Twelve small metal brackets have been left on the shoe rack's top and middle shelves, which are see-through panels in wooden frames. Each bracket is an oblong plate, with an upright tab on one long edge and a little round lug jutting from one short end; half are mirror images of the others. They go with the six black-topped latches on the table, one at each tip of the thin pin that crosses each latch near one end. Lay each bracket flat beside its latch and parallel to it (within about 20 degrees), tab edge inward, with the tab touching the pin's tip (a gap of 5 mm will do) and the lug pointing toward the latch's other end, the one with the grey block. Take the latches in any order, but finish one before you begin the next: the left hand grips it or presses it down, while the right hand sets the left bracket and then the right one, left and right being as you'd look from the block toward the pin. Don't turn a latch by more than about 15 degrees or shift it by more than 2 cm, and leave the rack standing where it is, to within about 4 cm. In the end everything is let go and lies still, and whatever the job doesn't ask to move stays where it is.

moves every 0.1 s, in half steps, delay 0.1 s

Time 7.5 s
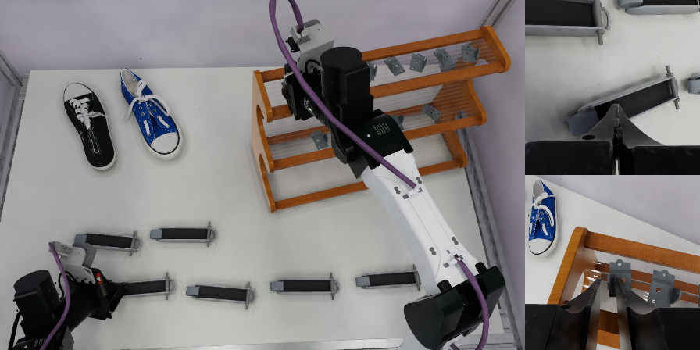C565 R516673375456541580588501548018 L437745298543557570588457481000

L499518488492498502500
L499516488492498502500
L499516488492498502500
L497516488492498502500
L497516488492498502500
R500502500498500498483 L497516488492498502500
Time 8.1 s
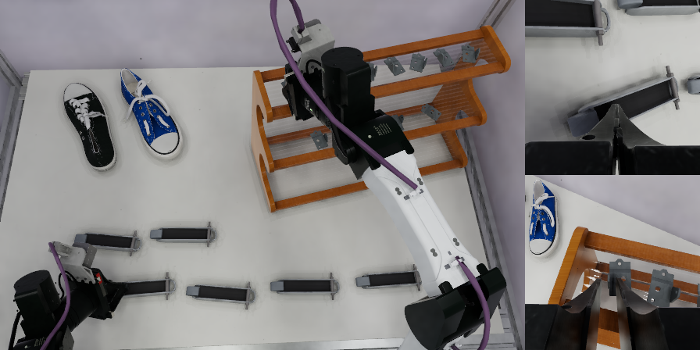C565 R516673375456541580588501548018 L437745298543557570588457481000

R500502500498500498483 L499516488492498502500
R500500500498500500490 L499516488492498502500
L499516488492498502500
L497516488492498502500
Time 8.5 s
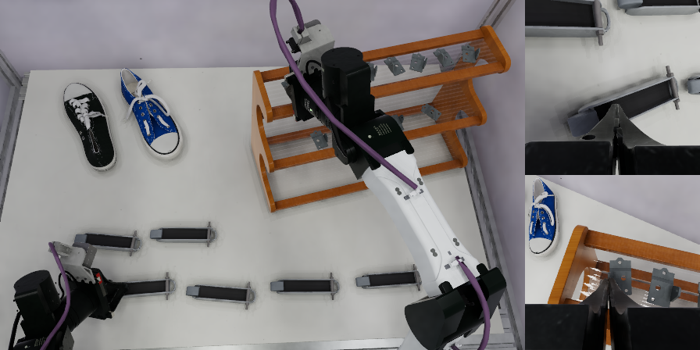C565 R516673375456542580588501548002 L437745298543557570588457481000

L497516488492498502500
R500490502 L497516488492498502500
R500480504 L499516488492498502500
R498464506 L499516488492498502500
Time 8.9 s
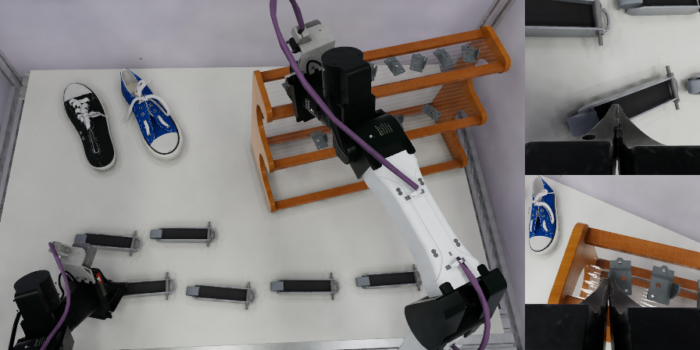C565 R517672374457543579588501548002 L437745298543557570588457481000

R498458508 L499516488492498502500
R498460508 L497516488492498502500
R498466504 L497516488492498502500
R500478502494500498499 L497516488492498502500
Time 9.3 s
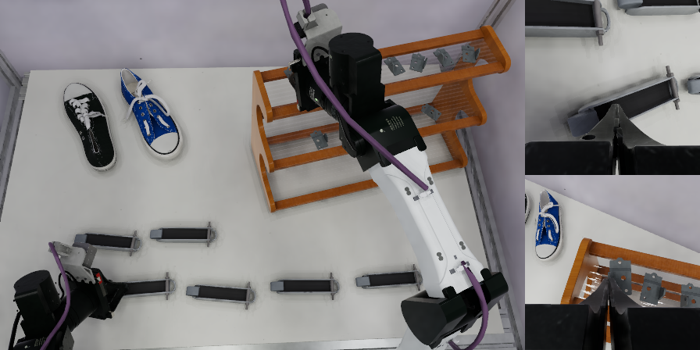C565 R517662374456539581588501548002 L437745298543557570588457481000

R500490500494500498499 L499516488492498502500
R500508502492500496499 L499516488492498502500
R498518506492500496499 L499516488492498502500
R495522510494500498499 L497516488492498502500
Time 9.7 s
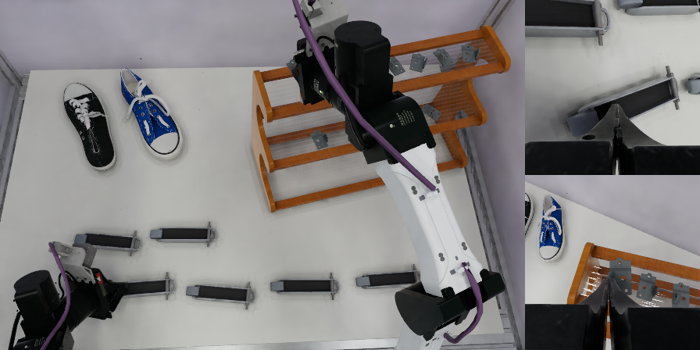C565 R517656372456540580588501548002 L437745298543557570588457481000

R495522512 L497516488492498502500
R495518512 L497516488492498502500
R493516514 L499516488492498502500
R495516514 L499516488492498502500
